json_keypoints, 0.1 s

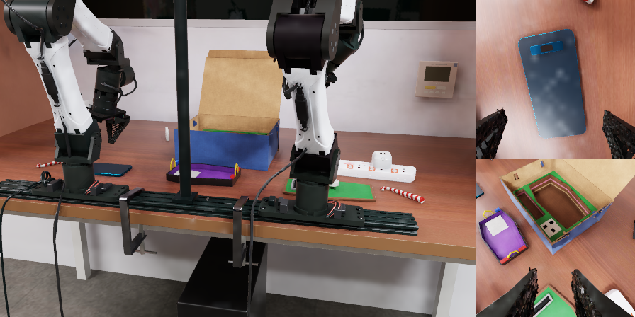R 231 -188 215, 47 57 -67, 77 -63 0, 29. L 179 298 76, 1 23 -97, 98 -17 -3, 87. Camera -749 -257 367, 93 19 -31, 20 -98 1
{"right": {"points": [175.1, -256.7, 296.0, 212.4, -172.4, 215.4, 250.2, -203.4, 215.3]}, "left": {"points": [178.0, 270.2, 192.4, 231.7, 289.1, 73.9, 126.2, 307.3, 77.4]}}

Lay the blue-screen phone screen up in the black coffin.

{"right": {"points": [175.2, -256.7, 296.0, 212.6, -172.5, 215.3, 250.1, -203.3, 215.2]}, "left": {"points": [176.7, 280.1, 191.7, 231.3, 306.8, 75.0, 123.6, 314.7, 76.4]}}
